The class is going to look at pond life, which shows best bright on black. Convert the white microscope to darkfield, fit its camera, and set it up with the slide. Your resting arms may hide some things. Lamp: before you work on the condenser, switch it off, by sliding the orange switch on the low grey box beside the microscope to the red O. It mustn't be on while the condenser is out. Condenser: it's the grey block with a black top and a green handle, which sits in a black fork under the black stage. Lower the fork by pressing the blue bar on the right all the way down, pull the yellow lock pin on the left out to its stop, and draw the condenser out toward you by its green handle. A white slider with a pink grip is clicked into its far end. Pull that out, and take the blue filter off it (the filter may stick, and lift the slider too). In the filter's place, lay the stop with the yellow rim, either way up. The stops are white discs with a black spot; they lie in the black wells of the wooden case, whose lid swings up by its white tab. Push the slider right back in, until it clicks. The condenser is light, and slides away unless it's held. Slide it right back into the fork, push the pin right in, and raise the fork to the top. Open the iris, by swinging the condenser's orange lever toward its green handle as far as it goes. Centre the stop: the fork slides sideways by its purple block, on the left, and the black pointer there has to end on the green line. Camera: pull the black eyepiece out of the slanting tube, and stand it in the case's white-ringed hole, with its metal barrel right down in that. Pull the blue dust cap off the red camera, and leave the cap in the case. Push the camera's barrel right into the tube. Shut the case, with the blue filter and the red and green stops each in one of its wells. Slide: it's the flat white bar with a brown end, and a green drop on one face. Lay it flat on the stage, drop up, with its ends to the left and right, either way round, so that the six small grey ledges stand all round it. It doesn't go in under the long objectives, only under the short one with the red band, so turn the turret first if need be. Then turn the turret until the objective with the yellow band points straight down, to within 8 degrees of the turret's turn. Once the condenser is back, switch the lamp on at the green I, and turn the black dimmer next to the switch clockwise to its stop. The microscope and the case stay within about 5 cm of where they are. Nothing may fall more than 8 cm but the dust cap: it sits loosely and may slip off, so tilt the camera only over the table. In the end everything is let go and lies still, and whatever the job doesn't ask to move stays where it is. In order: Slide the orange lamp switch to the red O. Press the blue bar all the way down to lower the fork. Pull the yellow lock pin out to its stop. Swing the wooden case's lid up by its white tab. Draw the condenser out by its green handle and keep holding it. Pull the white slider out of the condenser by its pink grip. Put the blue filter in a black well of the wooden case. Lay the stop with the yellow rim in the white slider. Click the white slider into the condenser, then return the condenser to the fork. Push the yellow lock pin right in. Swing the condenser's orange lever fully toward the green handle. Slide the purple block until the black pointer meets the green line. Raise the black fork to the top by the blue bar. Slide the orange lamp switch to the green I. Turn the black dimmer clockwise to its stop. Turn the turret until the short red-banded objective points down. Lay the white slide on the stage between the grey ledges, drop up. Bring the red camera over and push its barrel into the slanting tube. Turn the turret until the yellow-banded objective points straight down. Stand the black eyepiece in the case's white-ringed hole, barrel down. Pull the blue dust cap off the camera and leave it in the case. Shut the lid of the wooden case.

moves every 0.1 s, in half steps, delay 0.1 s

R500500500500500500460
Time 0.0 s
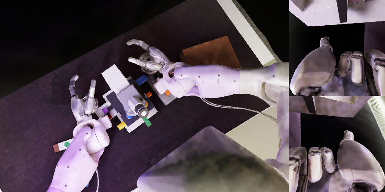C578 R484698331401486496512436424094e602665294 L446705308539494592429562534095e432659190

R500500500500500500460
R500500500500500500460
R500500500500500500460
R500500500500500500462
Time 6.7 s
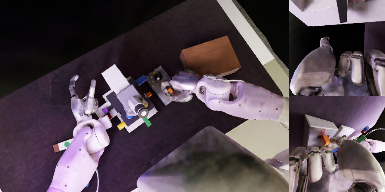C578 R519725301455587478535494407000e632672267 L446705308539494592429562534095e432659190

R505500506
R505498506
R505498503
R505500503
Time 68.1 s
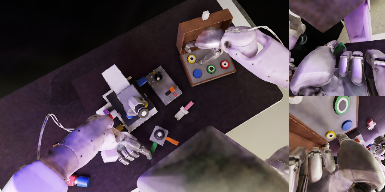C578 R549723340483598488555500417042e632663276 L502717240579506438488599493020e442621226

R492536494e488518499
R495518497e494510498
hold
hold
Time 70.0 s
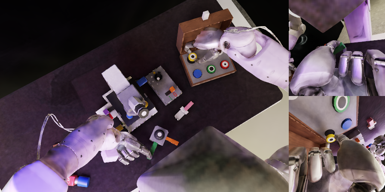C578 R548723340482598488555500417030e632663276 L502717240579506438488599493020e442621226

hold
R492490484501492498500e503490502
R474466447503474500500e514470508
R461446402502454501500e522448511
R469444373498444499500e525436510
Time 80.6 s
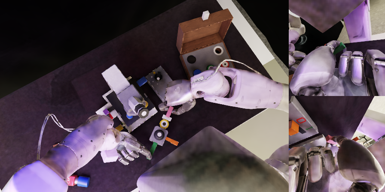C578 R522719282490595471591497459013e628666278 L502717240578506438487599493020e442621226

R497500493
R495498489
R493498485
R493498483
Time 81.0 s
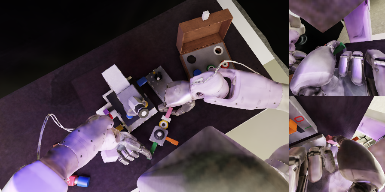C578 R521719281490595471591498459013e628666278 L502717240579506438487599493020e442621226

R493498485
R493498485
R492498487e497494508
R494500488e497494508
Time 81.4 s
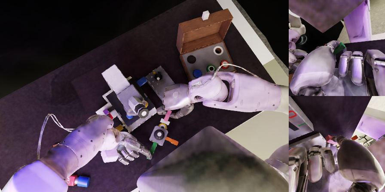C578 R520719278490595471591497459013e628667278 L502717240579506438487599493020e442621226

R495498489
R495498489
R495500489
R496500492
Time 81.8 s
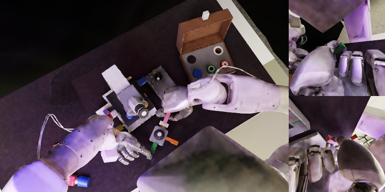C578 R519719276490595471591497459013e627666279 L502717240579506438487599493020e442621226

R496498492
R496498492
R496500492
R496500492
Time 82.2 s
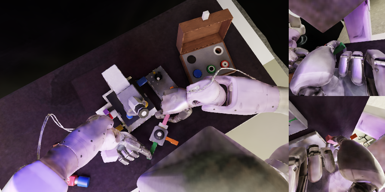C578 R518719275490595471591497459013e627667279 L502717240579506438487599493020e442621226

R497500490
R497500490e497494508
R495500489e497494508
R495498489
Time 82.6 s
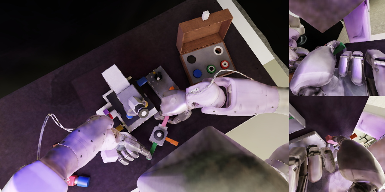C578 R518719274490596472591497458013e627667279 L502717239578506438487599493020e442621226

R494496488
R495496489 L502498504
R497496490 L502498504
R497496490 L504498505
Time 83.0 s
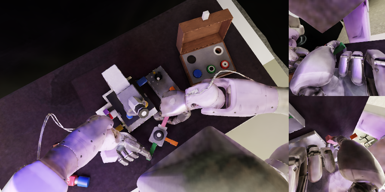C578 R518719273490596473591497458013e626667279 L501717239578505438487599492020e441621226

R497498490 L504498505
R497498490 L504498505
R497496490 L504498505
R496496492 L504498505
R496496492 L504500505
R497496490 L503500507
R497496490 L503498507
R497496490 L504498505
R497496490 L504498505
R499498492 L501500506
R499498492 L501500506
R497498493 L503498507
R498500496 L503498507
R498500499498498503490 L501500506
R500502500 L502500504
R502502501498496503490 L502498504
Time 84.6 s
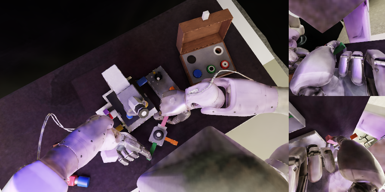C578 R517719274489596472591498458013e626667279 L502717239578506438487599493020e442621226

R502504501
R502504504
R502504504
R502502501
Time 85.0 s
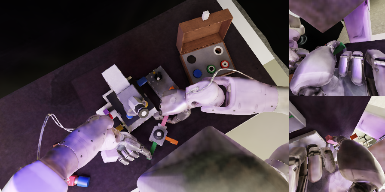C578 R517720274488595471592499460013e626666279 L502717240579506438487599493020e442621226

hold
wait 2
R500504503497500505490
R499506504493500507490
R500506503495500504490
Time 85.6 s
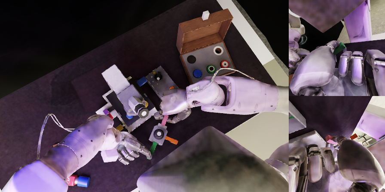C578 R518720274486594469592500460013e627666279 L502717240579506439487599493020e442621226

R498502499
R498500496
R496500495
R497498493
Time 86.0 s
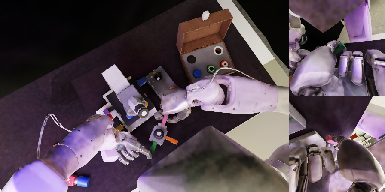C578 R517721274485594468592501460013e627666279 L502717240579506438487599493020e442621226

R496498492
R496498492502500501490
R496498492
R497498490
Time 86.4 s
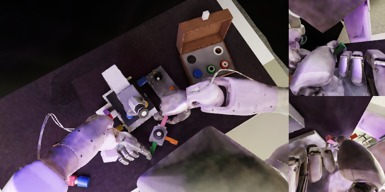C578 R517721274486594469592501460013e627667279 L502717240578506438487599493020e442621226

R495496489501500498490e497494508
R495496489e496494509
R498498496
hold
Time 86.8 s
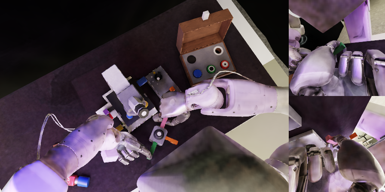C578 R517720272487595470591500459013e626666280 L502717240578506438487599493020e442621226

hold
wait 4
R498490499506498499490
R500484500510498497490
R500482500511500495490
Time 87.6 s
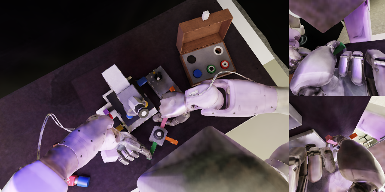C578 R517719272488596474592501460013e626666280 L502717240578505438488599493020e442621226

R498482499512500494490
R498488499507498497490
R498496499
hold
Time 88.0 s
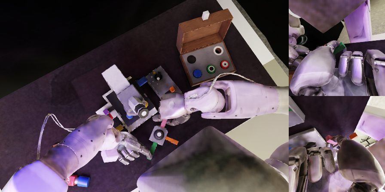C578 R517717272491597479592500460013e625665281 L502717240579505438488599493020e442621226

hold
hold
R498498499500500500523
R498498499500500500523
R498498499500500500517
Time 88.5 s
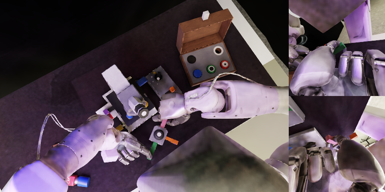C578 R516717272490597479592500461022e625665281 L502717240579506439487599493020e442621226

R502502504
R502502504
R502502504
R502502504
R503490507
R503478510
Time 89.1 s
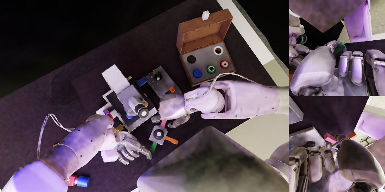C578 R516716271490597478592501461032e625665281 L502717240579506439487599493020e442621226

R503474510
R504474508
R504474508
R504486505
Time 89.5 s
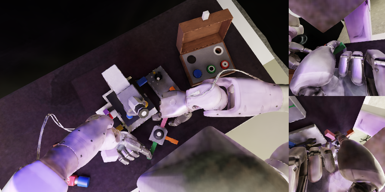C578 R517710273490597478592501461032e626664282 L502717240579506439487599493020e442621226

R500498503
hold
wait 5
R513490516497504500500e513484499
R540464548491510499500e537452497
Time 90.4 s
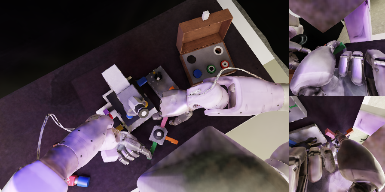C578 R518708274490597478591500460032e628660282 L502717240579506439487599493020e442621226

R558442568488512499500e549428493
R545446554492510501500e539438493
R520476524497504500500e518472495
R504496505
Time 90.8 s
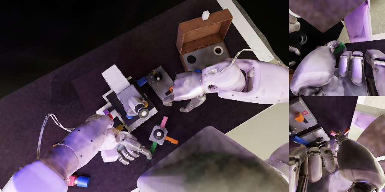C578 R526699284488596473589498454032e634651281 L502717240579506439487599493020e442621226

hold
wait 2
R495502507494506501500e497504500
R480504528486520502500e488520504
R464510551473534503500e475538507
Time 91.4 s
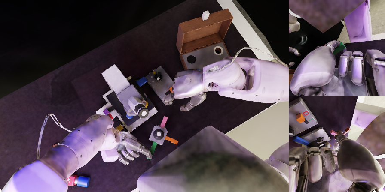C578 R524699287486594469585496448032e633654281 L502717240579506439487599493020e442621226

R454518565463544503500e463550511
R450524570457548502500e454556509
R452526564454546499500e450556509
R457526550454538499500e452548505
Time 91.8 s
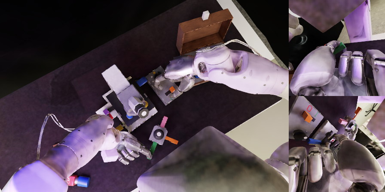C578 R516704300473583451567480428032e626662283 L502717240579506439487599493020e442621226

R467524536462528498500e461538504
R479516519478518499500e476522500
R491506506493506500500e491508499
hold
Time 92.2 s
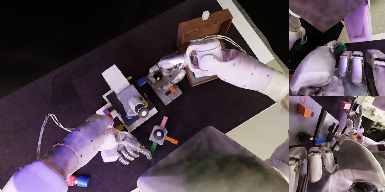C578 R510708306463571439553462424032e619669283 L502717240579506439487599493020e442621226

hold
hold
hold
L506500502500496500490e498500499
L521500508502482497490e493502493
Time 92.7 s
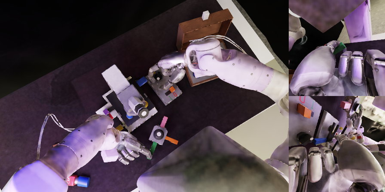C578 R510708306464571439553462424032e619669283 L502717240579506439487599493020e441621226

L538500519504466491490e484506484
L546498528505454489490e479510478
L547496533504444491490e475512470
L538496539503436492490e471512465
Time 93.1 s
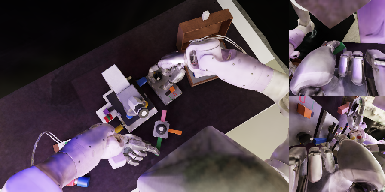C578 R510708306464571439553462424032e619669283 L511717244593502463495600493020e438622222

L524498539501434496490e472514463
L510500534497436500490e473514462
L499504526494442505490e476512461
L490506515494450508490e479512463
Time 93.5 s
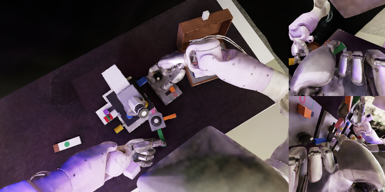C578 R510708306464571439553462424032e619669283 L515717252600501510500600492020e432625215

L487508505494458508490e483510468
L487506501493470507490e487508476
L491504499495484504490e493504485
L497502500499494502490e498502496
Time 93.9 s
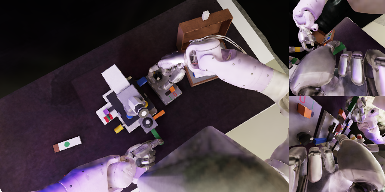C578 R510708306464571439553462424032e619669283 L513718253593507536498599487020e429627209

hold
hold
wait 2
L500506503
L501512506503500500490
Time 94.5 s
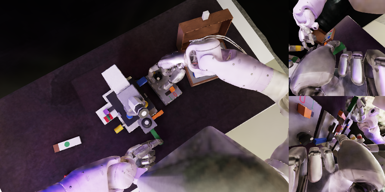C578 R510708306464571439553462424032e619669283 L513718253593508537497599486020e429627209

L499510509
L497506508
L493502510
L489500512
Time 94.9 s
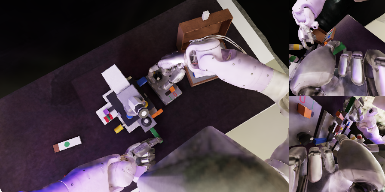C578 R510708306464571439553462424032e619669283 L512720255593507537497599488020e430628209

L486500517
L485500521
L484500523
L491500513
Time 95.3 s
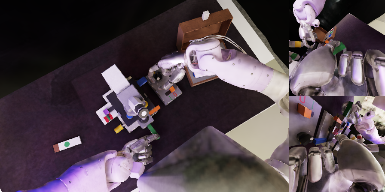C578 R510708306464571439553462424032e619669283 L509720258593507537498599488020e430628210

L491500513
L488500516
L486500517
L487500515
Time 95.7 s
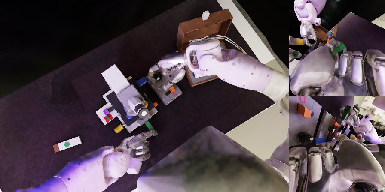C578 R510708306464571439553462424032e619669283 L507720262593507537498599488020e430627210

L490500515
L493500510
L494500508
L493500510
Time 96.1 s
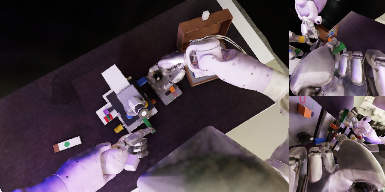C578 R510708306464571439553462424032e619669283 L505720264593507537498599488020e430627211

L491500509
L491500509
L493500510
L494500508
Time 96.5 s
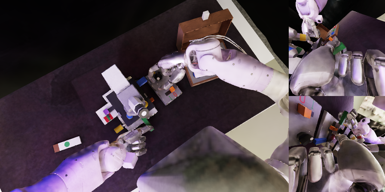C578 R510708306464571439553462424032e619669283 L504720266593507537498599488020e430627211

L495500507
L495500507
L494500505
L494500505
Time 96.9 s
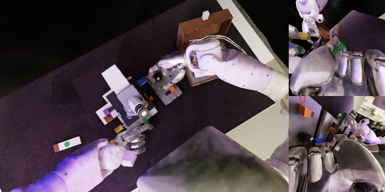C578 R510708306464571439553462424032e619669283 L503720267593507537498599488020e430627211

L495500507
L494500508
L495500507
L494500505
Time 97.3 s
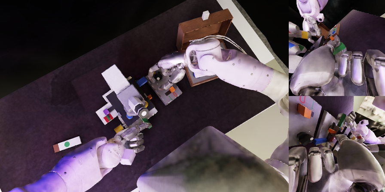C578 R510708306464571439553462424032e619669283 L502720269593507537498599488020e431627212

L494500505
L495500507
L497500505
hold
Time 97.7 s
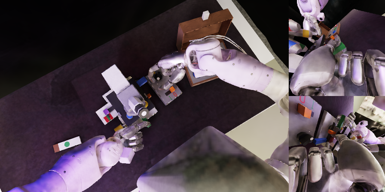C578 R510708306464571439553462424032e619669283 L501720270593507537498599488020e431627212

hold
hold
L500500500499500502514
L500500500499500502514
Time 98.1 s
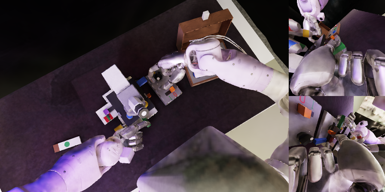C578 R510708306464571439553462424032e619669283 L501720270593507537497599487020e431627212

L500500500500500500510
hold
hold
hold
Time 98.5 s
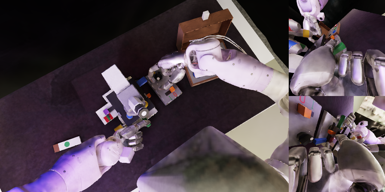C578 R510708306464571439553462424032e619669283 L501720270593507537497599487029e431627212

hold
L503500492
L507500483
L507500480
L506500485
L505500486
